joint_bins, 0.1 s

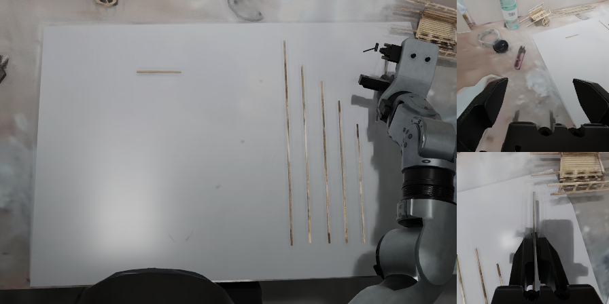R joints -56 -54 27 43 67 47 -2, 378 -328 42, 58 -13 -81, -21 -98 0, 2. L joints 14 38 75 -51 -14 77 -84, 156 281 181, 77 -30 -57, -34 -94 3, 82. Camera 143 13 848, 14 -12 -98, 2 -99 12

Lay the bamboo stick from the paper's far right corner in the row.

128 128 128 129 128 128 129 0 128 128 128 128 128 128 128 255
